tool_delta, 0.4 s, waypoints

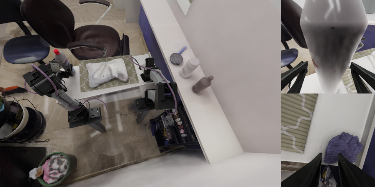R 148 842 510, 0 92 40, 85 -21 49, 34. L -441 761 516, 9 15 99, 100 0 -9, 88. Camera 888, 11 91 39, 99 -12 0

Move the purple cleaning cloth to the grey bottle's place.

R530516443501501506501 L511501451500492499501
